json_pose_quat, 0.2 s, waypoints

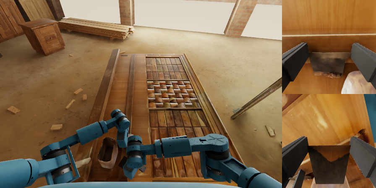R 319 26 98, -2 0 -100, -87 50 2, 61. L 500 96 49, 1 -11 -99, -100 2 -1, 66. Base. Camera 60 1 891, 74 0 -68, 0 -100 1
{"right": {"position": [0.319, 0.026, 0.098], "rotation": [0.006, 0.499, -0.866, -0.006], "gripper": 0.061}, "left": {"position": [0.500, 0.096, 0.049], "rotation": [0.034, 0.699, -0.713, 0.041], "gripper": 0.066}, "base": [0.000, 0.000, 0.000]}

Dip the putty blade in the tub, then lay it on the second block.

{"right": {"gripper": 0.049}, "left": {"position": [0.501, 0.096, 0.049], "rotation": [0.034, 0.699, -0.713, 0.042], "gripper": 0.051}}
